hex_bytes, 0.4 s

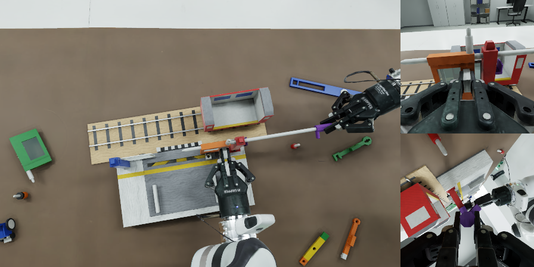R 340 703 128, -80 44 -42, 14 -54 -83, 18. L 75 735 59, -12 25 96, 99 7 11, 14. Camera 873, 1 99 15, 100 -1 0

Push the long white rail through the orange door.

800800800800800800FF27FE81B7ED7F480180AFF5
